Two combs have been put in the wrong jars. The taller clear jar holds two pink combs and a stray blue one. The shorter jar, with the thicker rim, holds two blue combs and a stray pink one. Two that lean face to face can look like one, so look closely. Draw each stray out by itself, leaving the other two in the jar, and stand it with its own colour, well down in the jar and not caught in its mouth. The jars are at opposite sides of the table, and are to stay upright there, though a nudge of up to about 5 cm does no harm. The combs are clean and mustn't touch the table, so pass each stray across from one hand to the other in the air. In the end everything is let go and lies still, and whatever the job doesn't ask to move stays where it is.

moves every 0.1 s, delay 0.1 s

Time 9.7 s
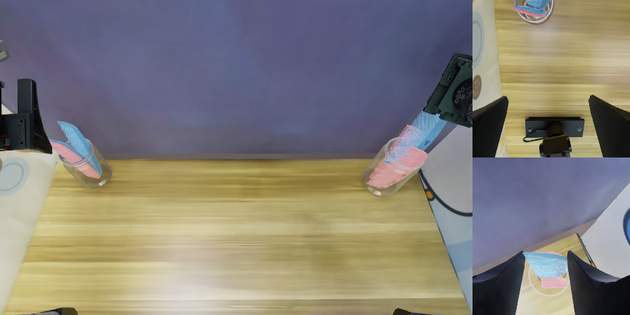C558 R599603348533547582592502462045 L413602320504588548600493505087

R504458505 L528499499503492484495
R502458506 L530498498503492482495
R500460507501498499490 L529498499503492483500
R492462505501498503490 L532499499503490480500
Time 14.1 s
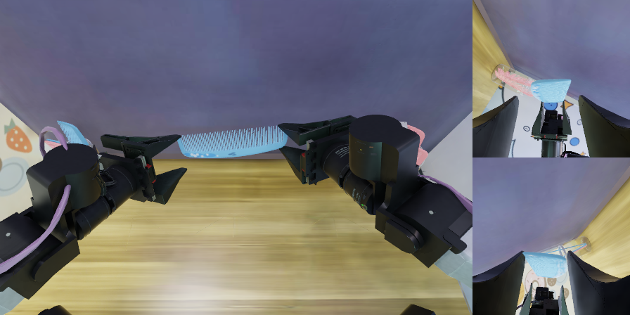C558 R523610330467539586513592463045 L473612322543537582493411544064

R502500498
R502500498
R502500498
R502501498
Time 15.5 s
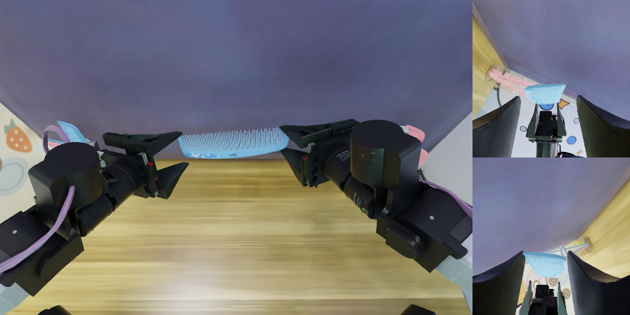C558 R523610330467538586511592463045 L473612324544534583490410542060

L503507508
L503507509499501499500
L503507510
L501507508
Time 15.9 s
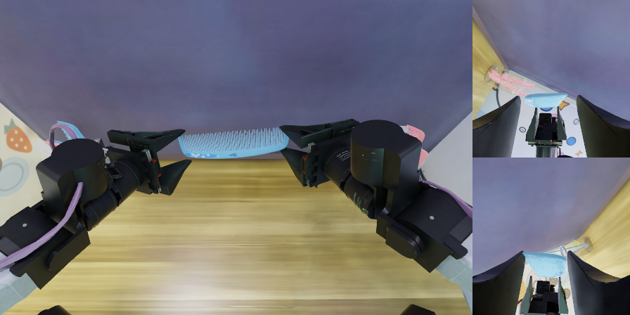C558 R523610330467538586511592463045 L475613327545533583490410541060

L500506506
L499503504
L499503503
L499503503
L499503503
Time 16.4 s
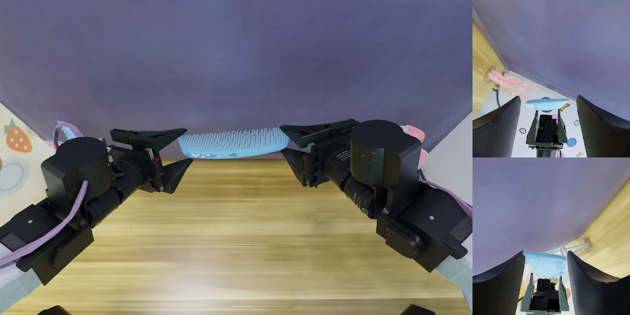C558 R523610330467538586511592463045 L475614328545533583490410542060

L500502502
hold
hold
hold
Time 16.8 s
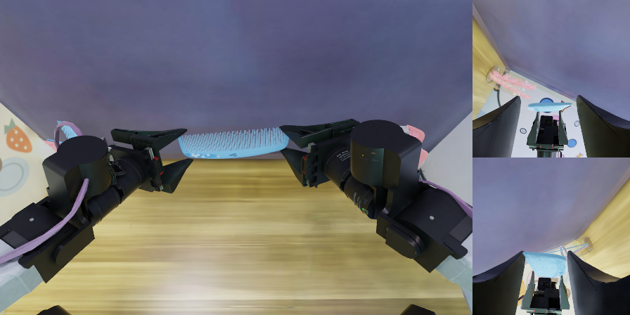C558 R523610330467538586511592463045 L475614328545534582490410543060

hold
L500499501500500500476
L500499501500500500476
L500499501500500500487
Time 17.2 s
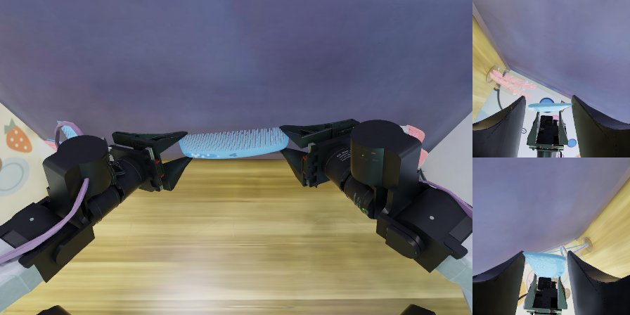C558 R523611330467538586511592463045 L475615328545535582490410543047

L500498500501500500491
L500498500501500500491
L500498500500500500491
R500500500500500500521
R500500500500500500521
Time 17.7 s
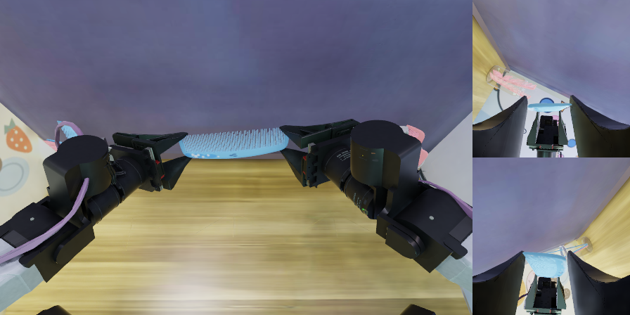C558 R523611330467538586511592463047 L475615328545535582490410543045

R500500500500500500514
hold
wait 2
R503498494 L493493501502502504490
R505495487499500501500 L486487502504503508490
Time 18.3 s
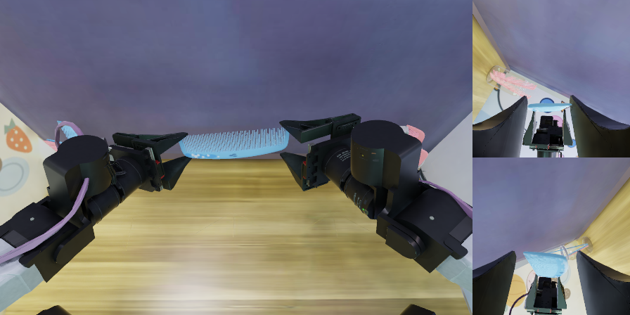C558 R523610330467538587511592464064 L474615328545535582490411544045

R508498483497498504500 L478476502507506514490
R510504484495496508500 L475467500510509519490
R507512487493494510500 L473461499513511522490
R503515489491493510500 L473460498515513524490
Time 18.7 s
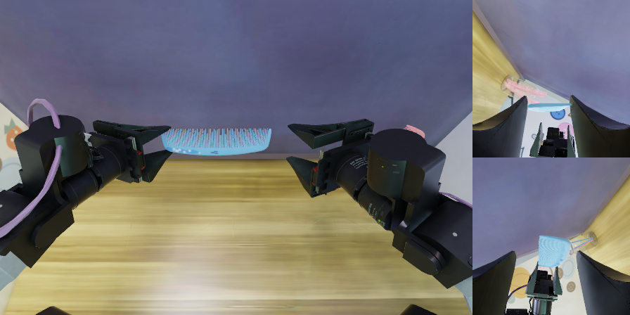C558 R526608325464536586506593464064 L465611330541542581504410544045

R498512492493494508500 L484472496512512518490
R497506495496495505500 L484476497511512519490
R498503497497497503500 L479480497509512521490
R499502499498498501500 L472474501511512524490
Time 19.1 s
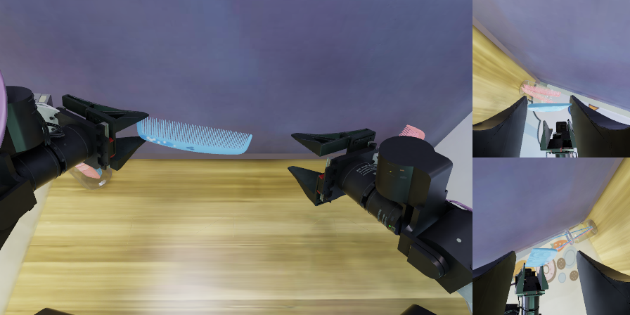C558 R527611323458538583502591459064 L457602330539543581524410536045

L471472501513513526490
L472473501513514527490
L471476501512515528490
L470477501512515528490
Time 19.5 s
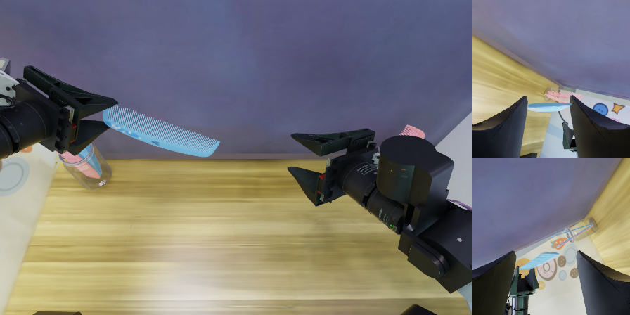C558 R527611323457538582501591458064 L445593332535546582547416527045

L470478501512515529490
L470479501513515529490
L470480502513514529490
L469482503512514529490
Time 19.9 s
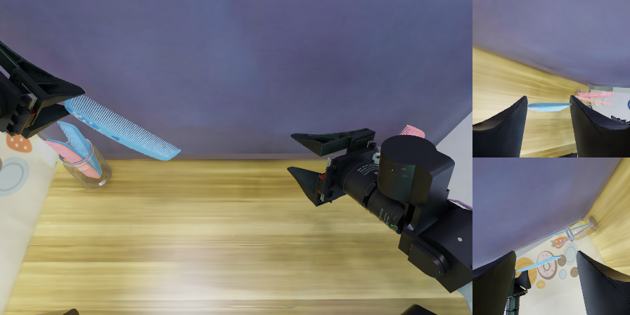C558 R527611322457538582501591458064 L433586332531548582570430514045

L469483503511514529490
L468484503511514529490
L468486503511514529490
L468487503511514528490
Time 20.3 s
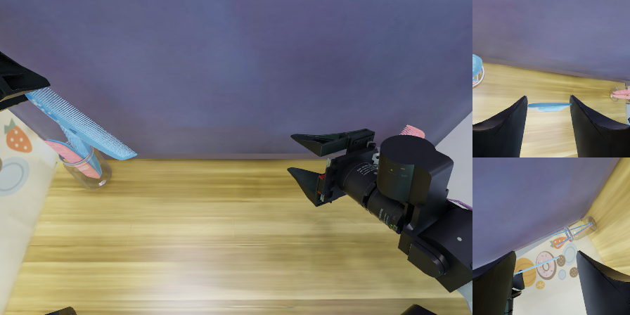C558 R527612322457539581501590457064 L422580333526548584587450502045

L470489503510513527490
L480492503508511521490
L484494502507510518490
L486495501505509516490
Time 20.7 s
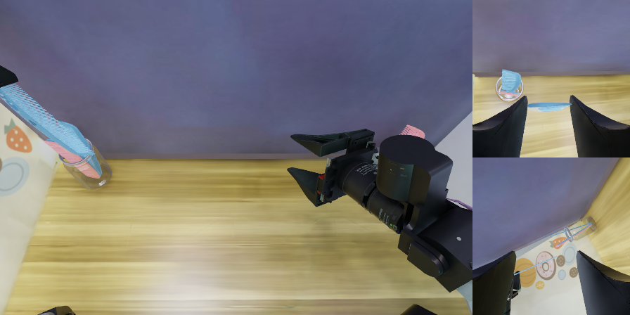C558 R527612322457539581501590457064 L412577334523547585595471490045

L486496502505508514490
L488497503505507513490
L492497502504506510490
L493496502503505509490
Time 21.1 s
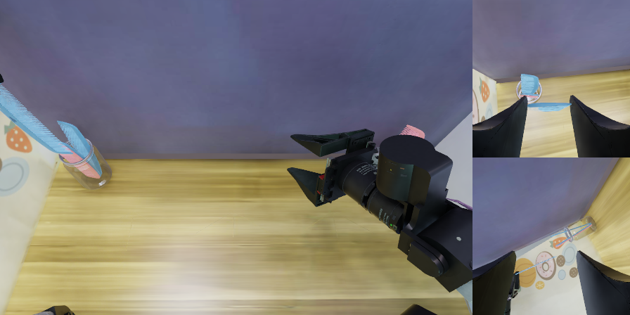C558 R527612322457539581501590457064 L408576335521547586598484485045

L493496501503505508490
L493498501503505507490
L493499501503505507490
L495498502503504506490
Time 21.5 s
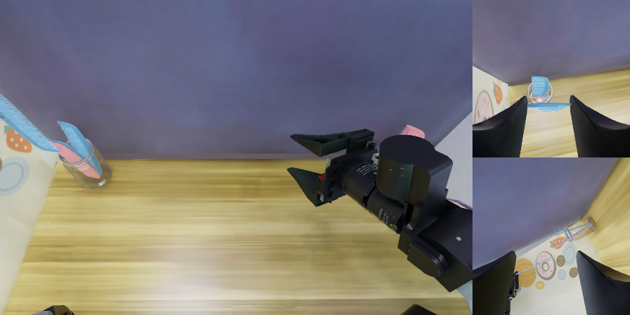C558 R527612322457539581501590457064 L405575335520546587598491482045

L498498502502504505490
L500498502502503503490
L500498502501503502490
L501499501
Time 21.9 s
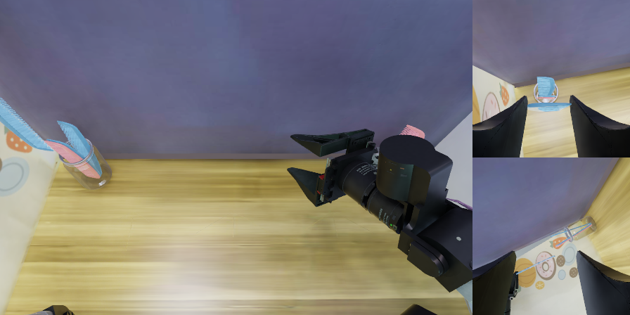C558 R527612322457539581501590457064 L404575335520546587598495480045

hold
hold
hold
hold
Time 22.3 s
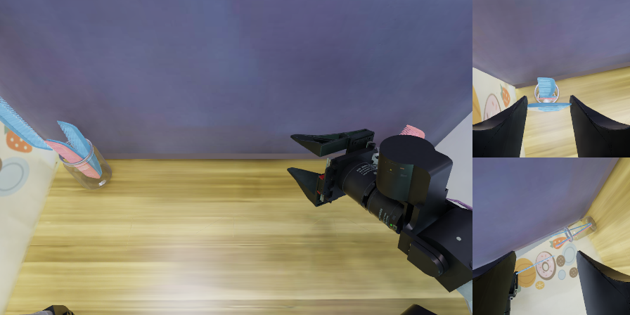C558 R527612322457539581501590457064 L404575335521545587598496479045

hold
hold
L502500510500499501490
L505499520
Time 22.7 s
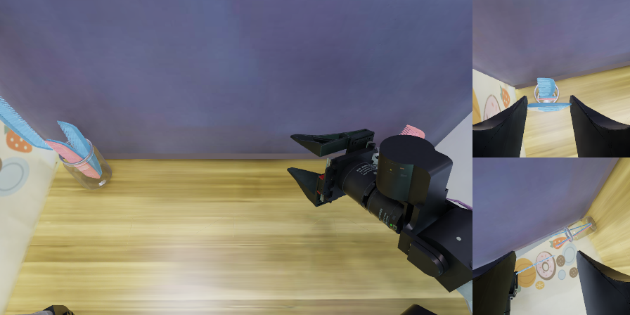C558 R527612322457539581501590457064 L404575335522545587597496478045

L505504531500498502490
L505510538500496502490
L503523532499495501490
L502537524497495500490
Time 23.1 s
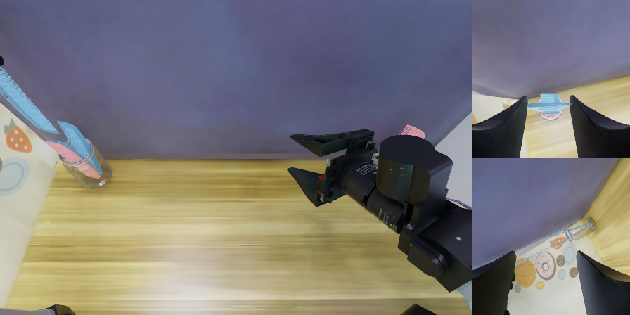C558 R527612322457539581501590457064 L406575345522542588597501476045

L501537512495495499490
L503536503496496499490
L504533499499496500490
L505534496499497500490
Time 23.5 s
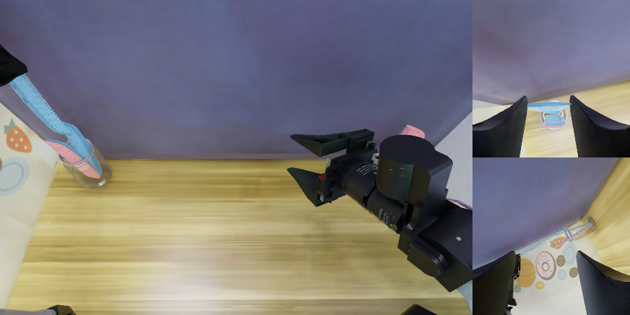C558 R527612322457539581501590457064 L405587352520545587597500477045

L506537496498497500490
L506541497498498500490
L506538497498498499490
L507540497497498499490
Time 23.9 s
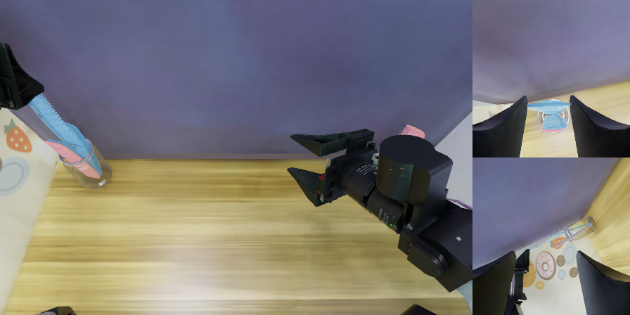C558 R527612322457539581501590457064 L406599352520545587597500478045

L508541498498497500490
L508538497498498500490
L506536496498497500490
L504532496498497500490
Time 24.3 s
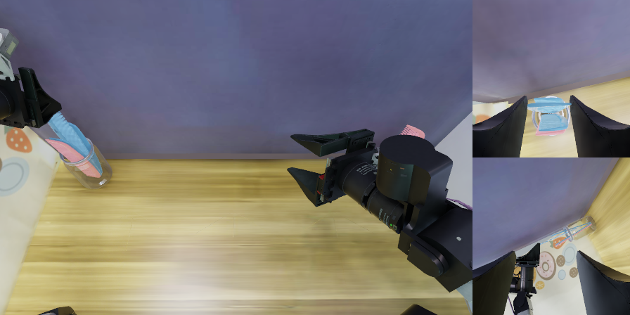C558 R527612322457539581501590457064 L407612353520547586597500478045

L505528495498497500490
L504524495
L504517495
L504515495
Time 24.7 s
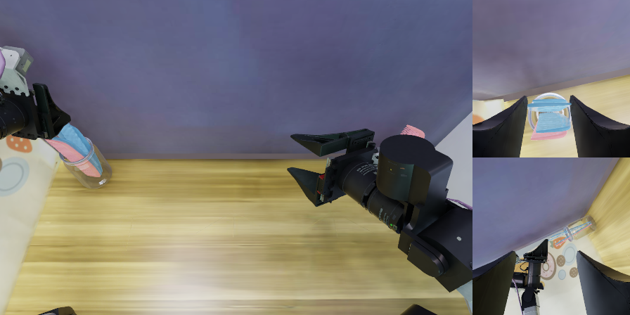C558 R527612322457539581501590457064 L407620353519548586598500478045

L504512495
L504512495
L504511495
L504511495
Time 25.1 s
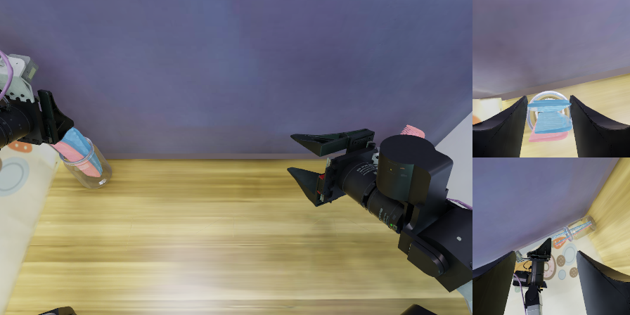C558 R527612322457539581501590457064 L407624353519548586598500478045

L504512495
L504510495
L504507495
L504505495
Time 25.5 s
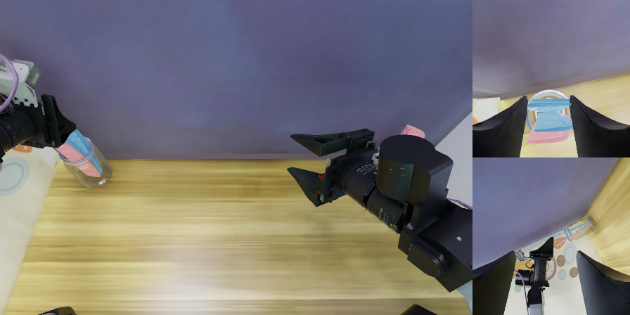C558 R527612322457539581501590457064 L407626353519548586598500478045

L503504496
L503503496
L503503496
L503502496
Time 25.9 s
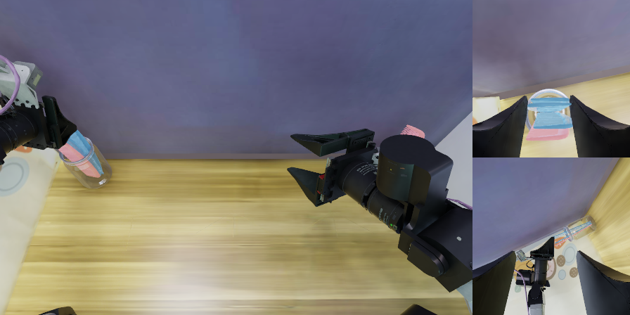C558 R527612322457539581501590457064 L408627352519548586598500479045

L502501498
hold
hold
hold
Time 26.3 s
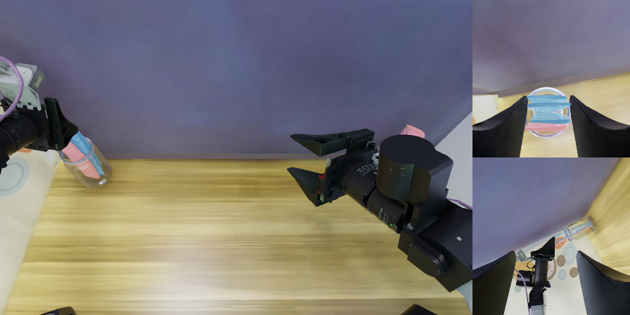C558 R527612322457539581501590457064 L408627351518548586598500480045

hold
hold
L500500500500501500521
L500499500500501500521
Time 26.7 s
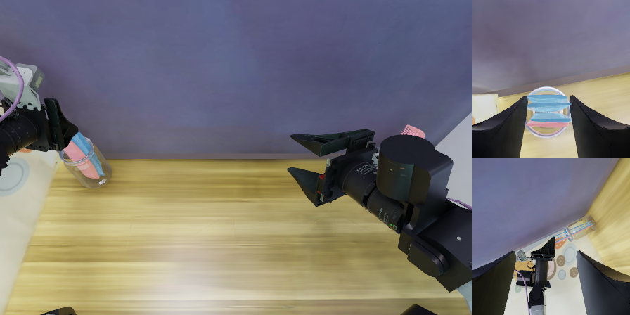C558 R527612322457539581501590457064 L408628351517548586598500480047

L500499500500501500515
hold
hold
hold
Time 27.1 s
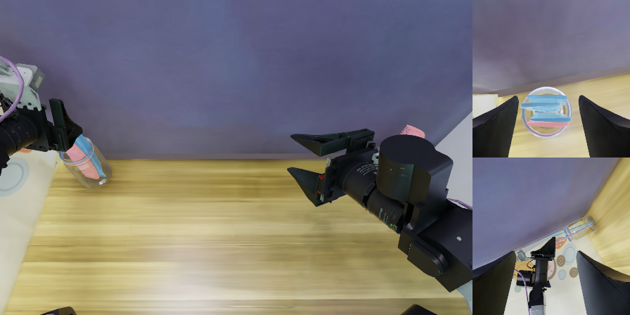C558 R527612322457539581501590457064 L408628351517548586598500480064

L499500497504501500500
L497501493508502500500
L498503487513504499500
L496505483514504498500
L499506485509504497500
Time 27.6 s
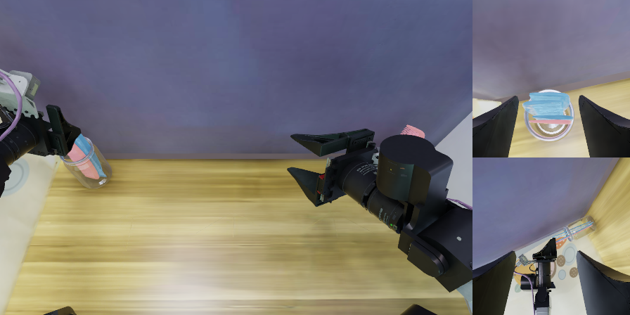C558 R527612322457539581501590457064 L407627350518537591598503479064

L501507487507504497500
L501505490508504497500
L500506488508503497500
L501506489507503497500
